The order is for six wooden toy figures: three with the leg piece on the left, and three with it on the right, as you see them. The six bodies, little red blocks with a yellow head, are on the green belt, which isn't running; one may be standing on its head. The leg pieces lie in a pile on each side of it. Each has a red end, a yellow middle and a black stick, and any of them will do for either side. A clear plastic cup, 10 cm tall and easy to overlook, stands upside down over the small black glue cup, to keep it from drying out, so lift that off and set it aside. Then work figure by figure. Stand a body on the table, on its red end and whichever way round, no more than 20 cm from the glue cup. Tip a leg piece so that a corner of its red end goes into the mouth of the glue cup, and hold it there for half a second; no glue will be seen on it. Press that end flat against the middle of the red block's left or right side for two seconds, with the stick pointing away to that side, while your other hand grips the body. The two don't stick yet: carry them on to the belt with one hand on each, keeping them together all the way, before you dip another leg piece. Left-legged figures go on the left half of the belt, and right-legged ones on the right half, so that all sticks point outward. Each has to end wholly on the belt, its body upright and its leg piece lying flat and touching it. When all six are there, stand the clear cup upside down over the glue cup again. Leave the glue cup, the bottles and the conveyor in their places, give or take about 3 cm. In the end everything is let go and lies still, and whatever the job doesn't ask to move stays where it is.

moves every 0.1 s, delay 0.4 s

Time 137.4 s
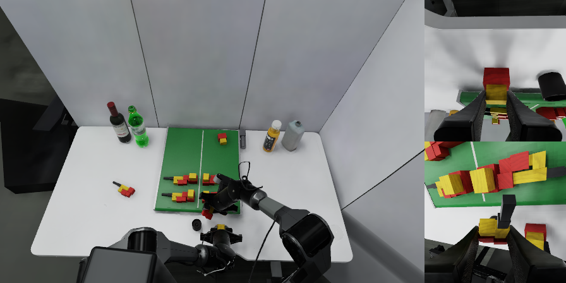C555 R506732336457590507586544474035 L514747321503579561400501504028

R530525478472543514490
R515532477469539513490
R505538477467536513490
R497533482472526510490
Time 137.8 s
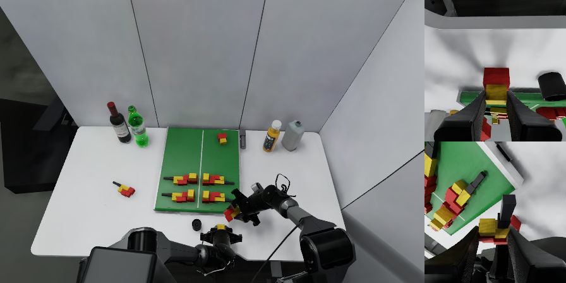C555 R527736334449585511552541425035 L514747321503579561400501504028

R494526487478519507490
R494514493488510504490
R496505496493505503490
R498500497497502502490
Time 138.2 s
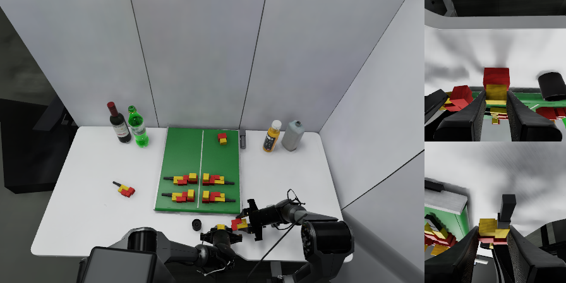C555 R533747326442581507510516402035 L514747321503579561400501504028

R498499498
R498499498
R498499497
R498499498
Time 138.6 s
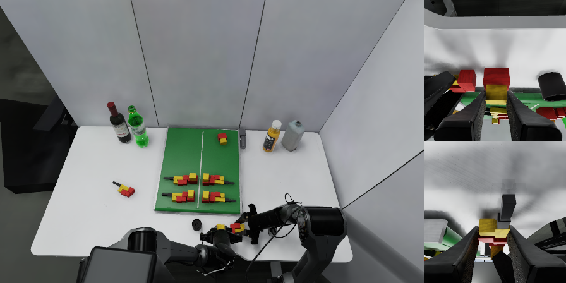C555 R533753324440580504497503400035 L514747321503579561400501504028

R498499498
R498499498
R498499498
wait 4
R498501500
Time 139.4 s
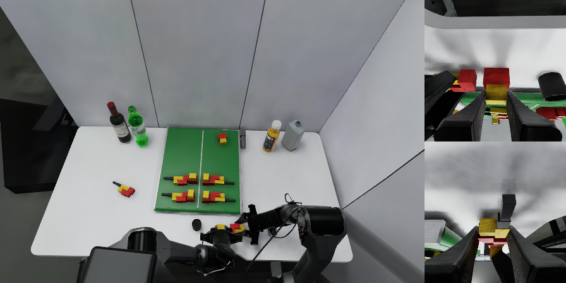C555 R532753324439579503497502400035 L514747321503579561400501504028

R496502501
R492503501
R489503501 L501499500
R490502501501498500490 L502499499
R493502502 L504498499500501499490
R497501503 L505497499
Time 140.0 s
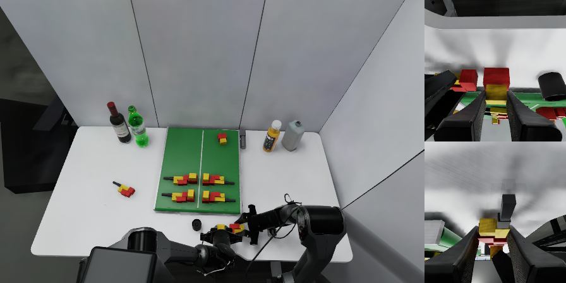C555 R532753324438579503496501400035 L514747321503579561400501504028

R498500503 L506497498500501498490
R498500503 L505497499
R498500503 L505497499
R498500503 L504497499
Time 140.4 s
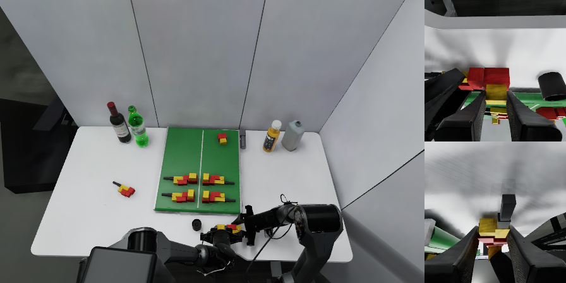C555 R529754323438578502496499400035 L514747321503579561400500504028

R498500503 L504497499
R498500503 L504497499
R498499503 L504497499
R498499502 L504497499
R499499502 L504497499
L505497499
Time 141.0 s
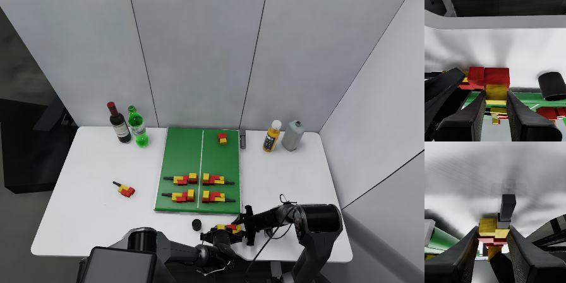C555 R529754323438579502497500400035 L514747321503579561400500504028

L505497499
L504497499
L504498499
L504498499
L504498499
L504498499
L504498499
L504498498
L503498498
L503498498
L504498498
L503498498
L503498498
L503499498
L503499499
L503499499
L503499499
L503499499
L503499499
R500496500 L502495499
R500493500 L503492499
R500484501 L503483499499501499490
R499476501 L502474499
R499467500 L501464499
R498462500 L500459498498500499490
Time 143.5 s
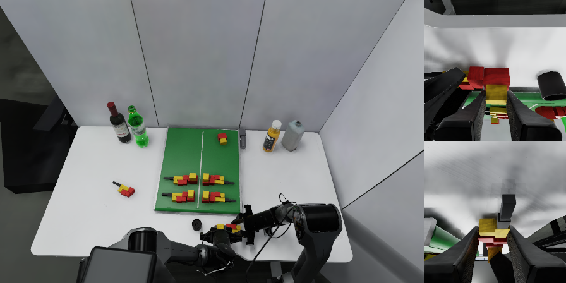C555 R529754324439579502498501400035 L513747322502579561400500503028

R499460499 L500457498
R499460499 L501457498
R499463503 L500460501
R498465507499502500490 L499462505
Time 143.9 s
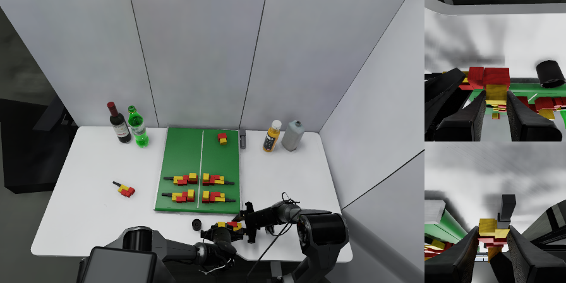C555 R529747325439579503498502400035 L514740322502579561400500503028

R497472515 L498470513
R495478522 L496476520
R493486530 L495484528
R492493534 L494491531
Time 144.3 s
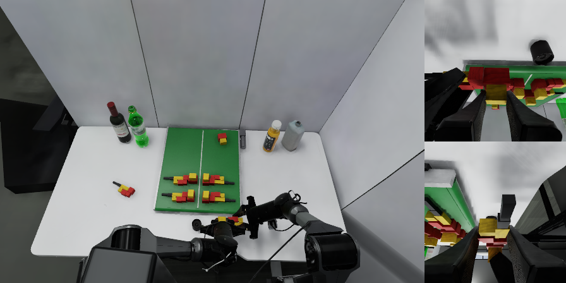C555 R529734325438579503499502400035 L514728323502579561400500503028

R492498536 L494496534
R491500537 L494498534
R491501537 L494499534
R491501537 L495500534
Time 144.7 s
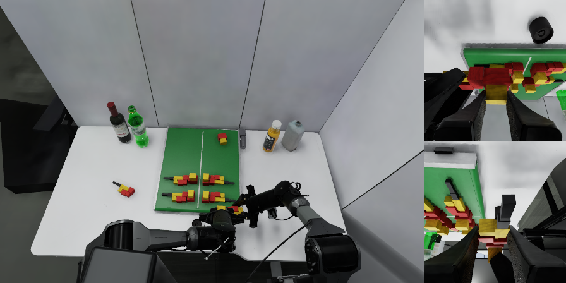C555 R527727334438579503498503400035 L512720331502579561400499503028

R492502537 L495501534498501499490
R492503537 L495501534
R491503537 L495502533
R491503537 L495502533
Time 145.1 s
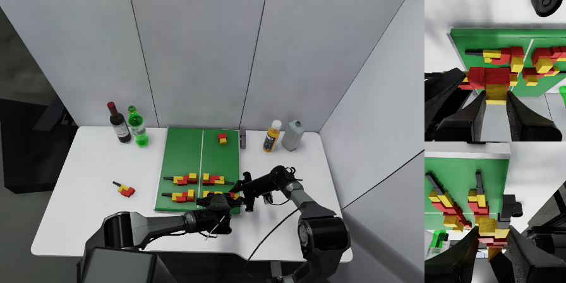C555 R525726346438578503498502400035 L510719344502579561400499504028

R491502537 L495502533498501498490
R491502537500501499490 L495501533
R491502537 L495501533
R490502537 L495502533
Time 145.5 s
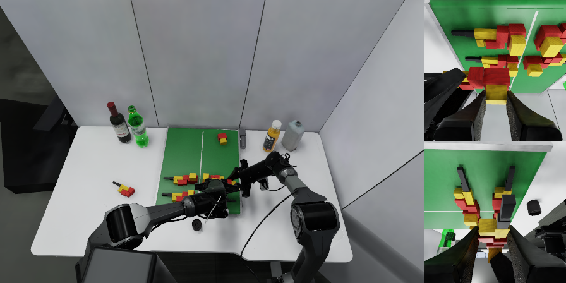C555 R523726359438578503497502400035 L508719357502579561400499504028

R490504536 L495503532498500499490
R489505535500502499490 L495504531
R489510532 L495509528
R490514529 L495514525
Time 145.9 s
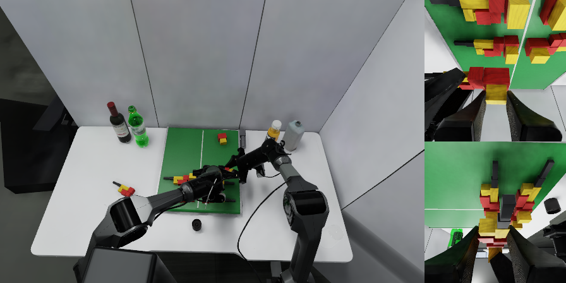C555 R521725372438578503497502400035 L506719370503579561400500505028

R491523522 L497523518
R493531517 L499530512
R494536510 L501535505
R495537506 L502537501
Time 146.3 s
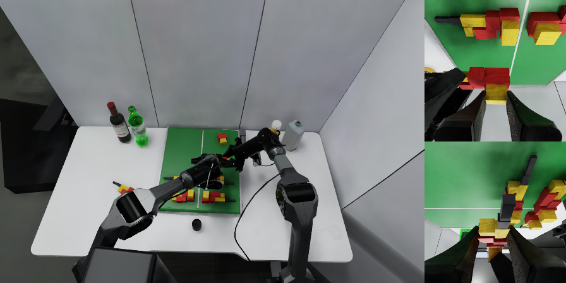C555 R519726384438578504496502400035 L504720382503579562400499505028

R496533503 L502532498
R495528502 L502527497
R495520501 L501519496
R495514501 L501513496
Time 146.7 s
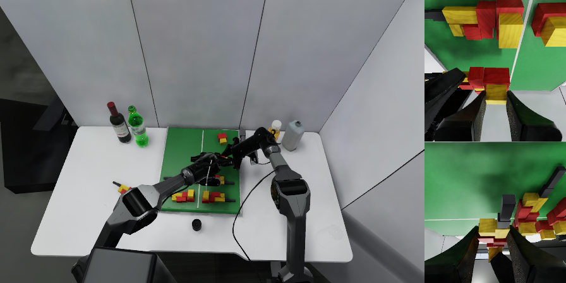C555 R518735389438579503496500400035 L503729387503580560400500505028

R495509501 L501507495
R494506501 L501505495
R494505500 L500504495
R495505500 L501504495
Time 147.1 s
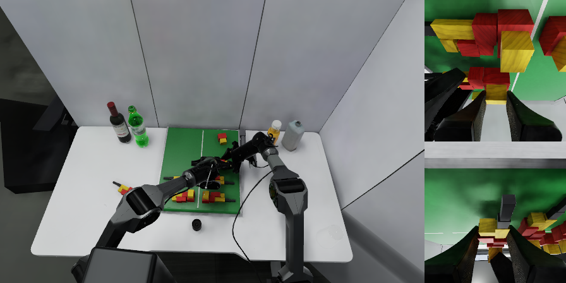C555 R518743390439579503497501400035 L503736387503580560400500505028

R495505500 L501503495
R494504500 L501503495
R495504500 L501503496
R496502500 L501501497
R497501501 L502499497
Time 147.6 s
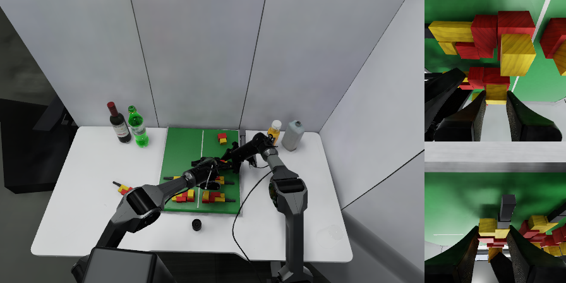C555 R518744390439579503497501400035 L503737387503580560400500505028

R498500501 L503499498
L503498498
R499499501 L503498498
R499502502501500502490 L500500499
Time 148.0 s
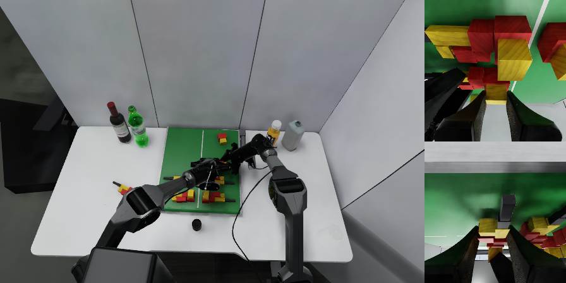C555 R518745389439579503496501400035 L502738387502580560400500504028

R499505503501500503490 L498501499
R499506503501501504490 L495502500500500500490
R501505504501501504490 L493502501
R502503504500502503490 L493502501500499501490
R502502503 L492503500
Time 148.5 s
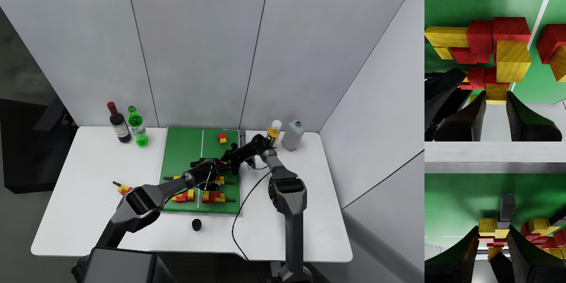C555 R517745389438579503497501400035 L502739387502581559400500504028

R503501502 L493503500
R503502502 L494503500
R503502502 L494503500
R504501502 L494503500
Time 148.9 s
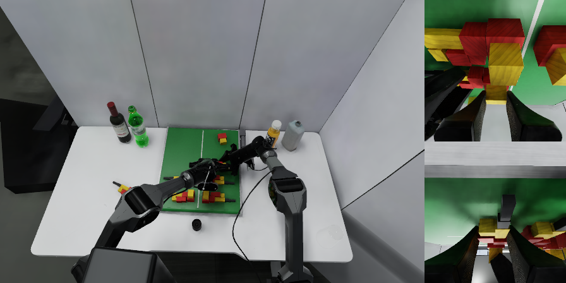C555 R516746389435576503496501400035 L501739387503580559400501504028

R504502502 L494503500
R503502502 L494503500
R502501502 L494503500499499502523
R500501502 L495502500499499502523
R500501502 L495502500499499502519
R504501501 L490503501499498503500
R505502501 L489503502499497503500
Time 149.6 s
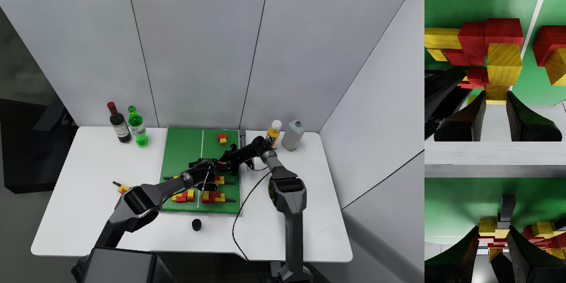C555 R516746390435576504496501400035 L501739387504580560400501505029

R505502501 L489503502499497503500
R505501501500499498514 L491503502499498502500
R506501500500499498512 L493502502
R506501501500500498510 L495502501
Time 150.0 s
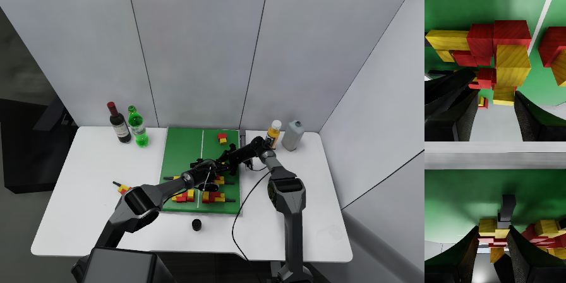C555 R515746390434575505495502400035 L502739386505580560400502506050

R507500501 L497502500
R506499501 L498501500
R505499500
R503499500
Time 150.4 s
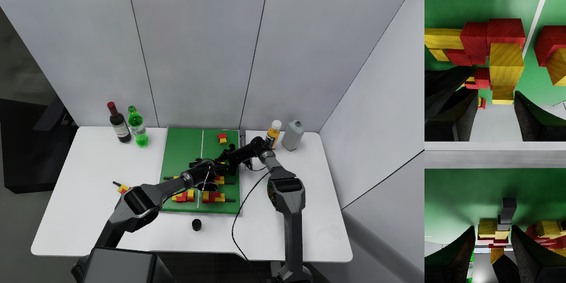C555 R514747390434575504495502400046 L501739387504580560400501505050

R502499500
hold
hold
R502497500 L499498499
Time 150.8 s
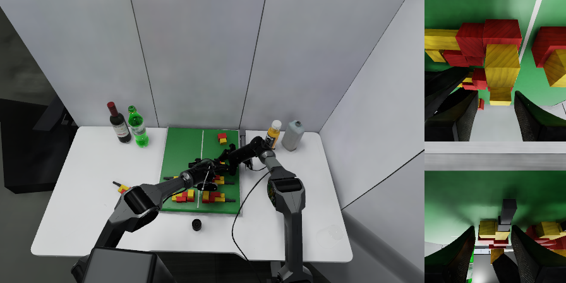C555 R515747390435576504495502400046 L500739387503580559400501504050

R503494500 L498496498
R508484499 L497487495
R511474499 L497478493
R511467502507497500500 L494471489499496498500
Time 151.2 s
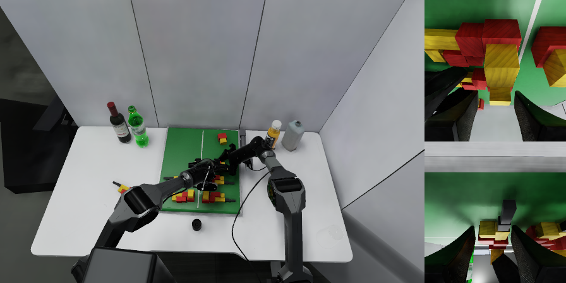C555 R515747390435576504495502400046 L500740387503581559400501504050

R511465504513494498500 L492468485498493495500
R506474510526489494500 L483477484495482489500
R503484514536484490500 L476485484492473484500
R501493520544480485500 L467496487490462479500
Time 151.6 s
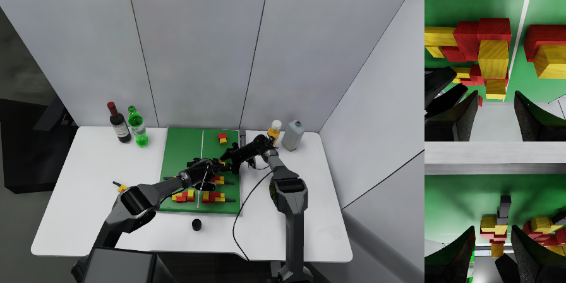C555 R518743390436577505495502400046 L498736386502580559400500503050

R498495522548478481500 L460501489489456477500
R497496522548476477500 L457504491489452476496
R497495523547476474500 L458504490489451477500
R498495523545476471500 L459504490490450478500
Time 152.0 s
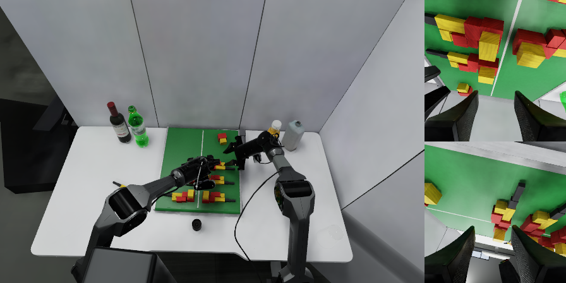C555 R522735393440578518508528404046 L493728381500584555402511483050

R498495523544477468500 L460504490491450479500
R499495523542477466500 L462505490491449480500
R499495523541477464500 L462505490491449480500
R499495522539478461500 L463505490492448482500
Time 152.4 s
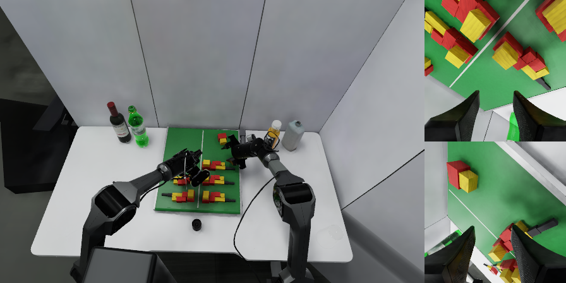C555 R521734399452577543542563434046 L478729378494590543429526434046

R500495522538480459500 L463505490492448483500
R499498520535483459500 L463506491492447484500
R499501518532484458500 L464506491492447484500
R499502514525488465500 L465506491492447486500
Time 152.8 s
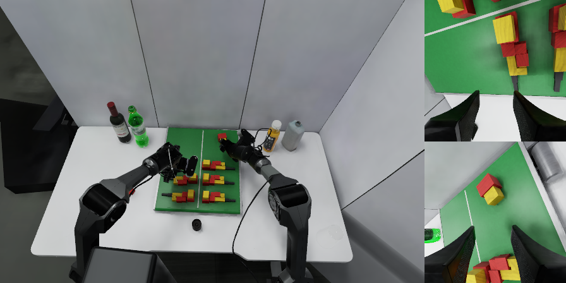C555 R520734405465569564578559479046 L465731376493595529482527406046

R500501510518493474500 L466506491492447486500
R501500505510497485500 L466506491491447487500
R501500502505499493500 L466506491491447488500
R500500501502500497500 L467506492491447489500
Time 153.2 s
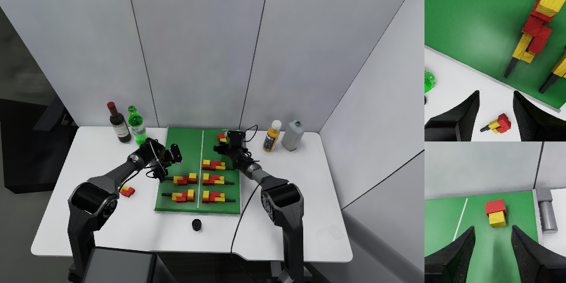C555 R520734411478555580597520513046 L452733373495599516542517411046

R500501500 L467507492490447489500
L467507493490447490500
L468508492489447490500
L468510492488447490500
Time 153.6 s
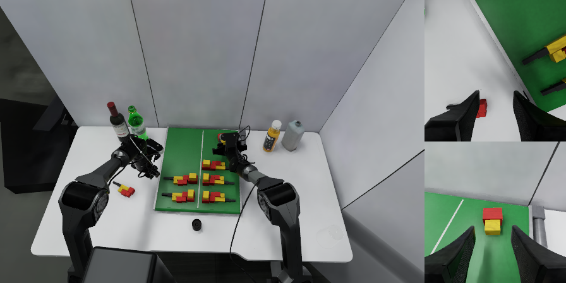C555 R520734412482550585598502520046 L440735372500600505586502449046

L468512492487447490500
L469512492486448490500
L469512492486448490500
L471512492486450490500
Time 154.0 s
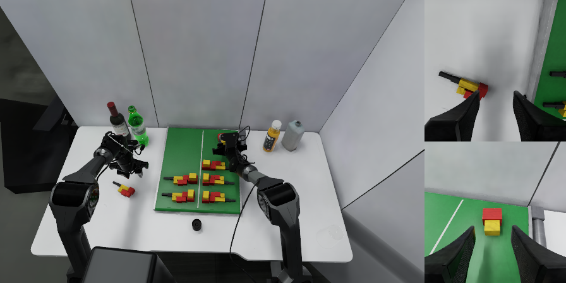C555 R520734413482550585598501520046 L428737370510599497599490507046

L472512493486452490500
L479510495489463492500
L486508496491472494500
L494505498495484496500
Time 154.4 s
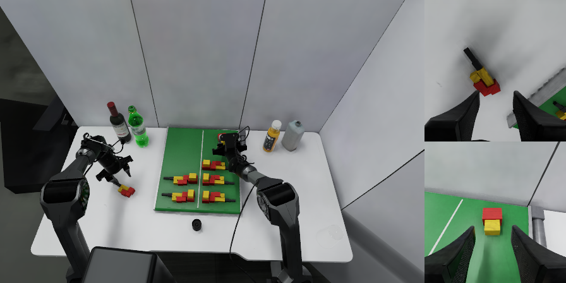C555 R520734412483549585598501520046 L415740369522597493577487562046

L500504499497492497500
L502503499498497498500
L502503499
L501503499
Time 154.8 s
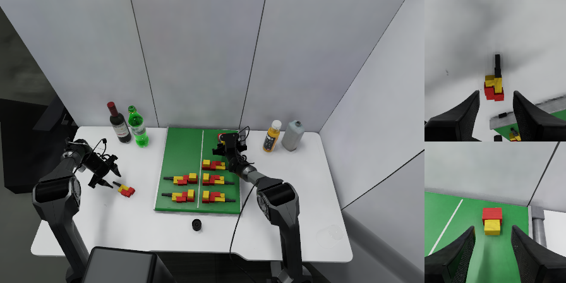C555 R520734412483549585598501520046 L407742367532595493545491589046

L501503500
L501502500
hold
hold
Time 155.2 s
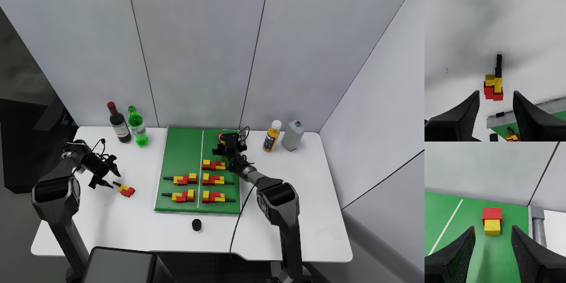C555 R520734412483549585598501520046 L407742367533594493542492590046

hold
hold
R499506504
R498511508
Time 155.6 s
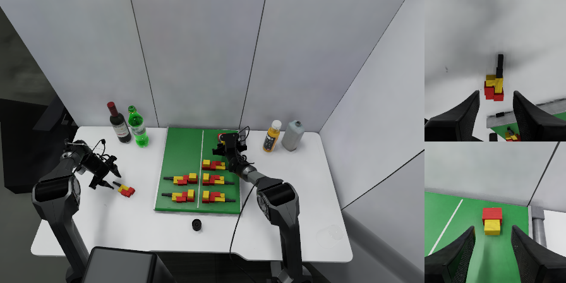C555 R520734412483549585598501520046 L407743367534594492541493591046

R496518515
R496520521
R497517521
R497514518
R499505513
R501498509
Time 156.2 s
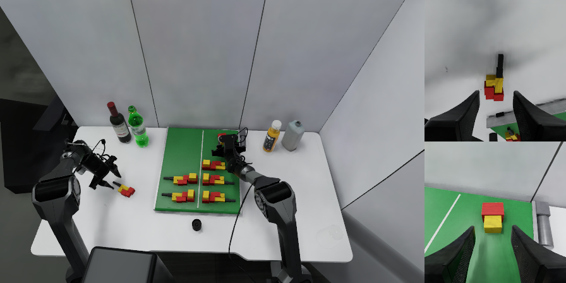C555 R519740414483551584598500520046 L407743367534594492541493591046

R501494506
R501493505
R501494505
R501494505
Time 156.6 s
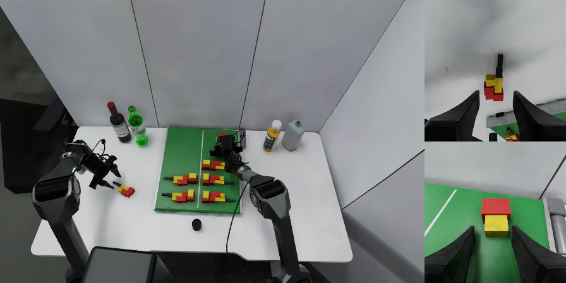C555 R517746418483551584598500520046 L407743367534594492541493591046

R501495504502500500460
R501498502501500500460
R501499501500500500469
R500500500500500500474
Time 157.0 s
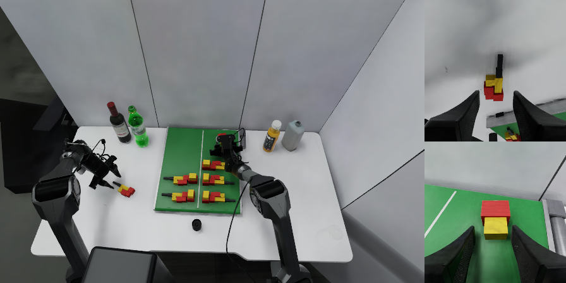C555 R517745419483550585598500520046 L407743367534594492541493591046

R500500500500500500474
R500500500500500500474
hold
hold
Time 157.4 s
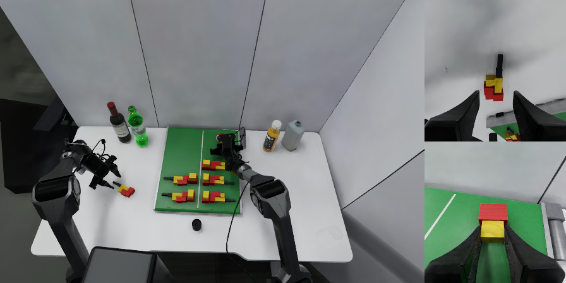C555 R518745419483550585598500520027 L407743367534594492541493591046

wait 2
R500494500 L502507499498501499500
R500489500 L504514498496501498500
R499476497499501502490 L507524497494502497500
R498462493499501505490 L509530496494503497500
R491452479496502514490 L509528497495502497500
R485450465492504522490 L509525499498502498500
R477456447485506533490 L506515501
R470461435481507540490 L504508503
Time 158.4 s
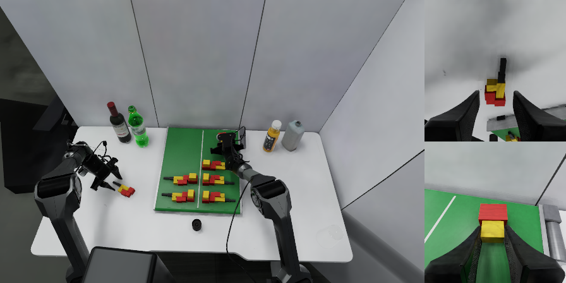C555 R518741419483550585598501519027 L408748366536593488541496591046

R466469427476509544490 L503503501
R465474423473509544490 L503503500
R465482421470510542490 L503503500
R465487419466511542490 L503503500
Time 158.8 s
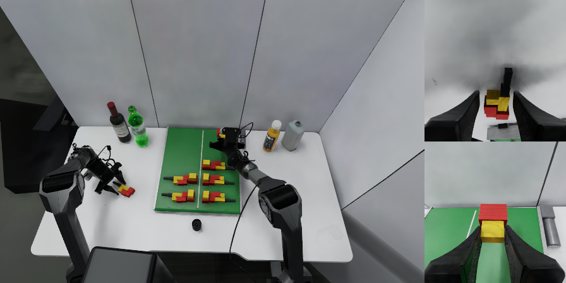C555 R514724410476550583596526512027 L410755365538591484541499591046

R465496418462512539490 L502502499
R465503417459512536490 L501502499
R466513416456513531490 L500501499500501500460
R467520416454513525490 L500500500500500500460
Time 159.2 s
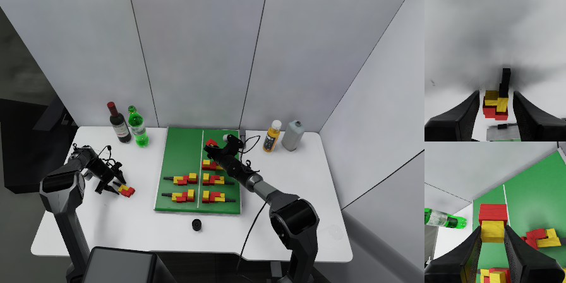C555 R504714387460555573572568488027 L410755366538591484541498591046

R469529418453514518490 L500500500500500500469
R470535419452514514490 L500500500500500500469
R473541422452515507490 L500500500500500500469
R475546423452515502490
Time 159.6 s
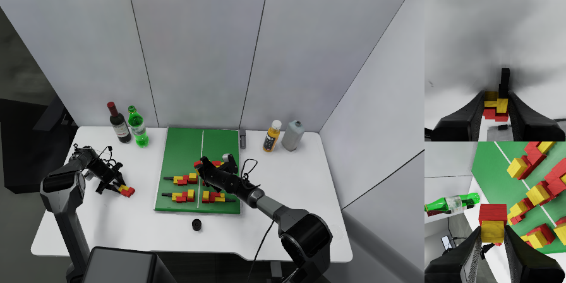C555 R492713363446563556535578447027 L410756365538591484542498591032

R479553431456515497490
R482555438461514493490
R488550455473510493490
R492544468481507495490
